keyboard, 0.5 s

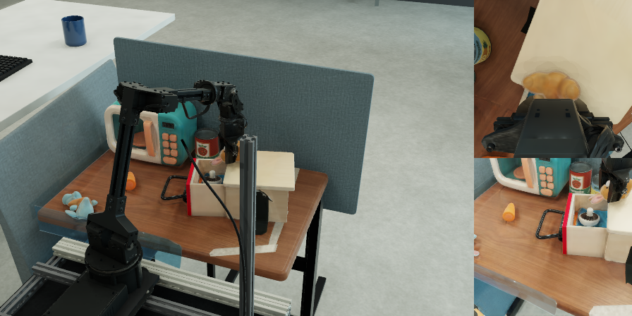R -22 644 1095, 0 100 0, 33 0 -95, 33. Camera 763, 0 51 86, 100 0 0

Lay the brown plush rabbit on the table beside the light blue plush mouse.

> r24 s1 x33
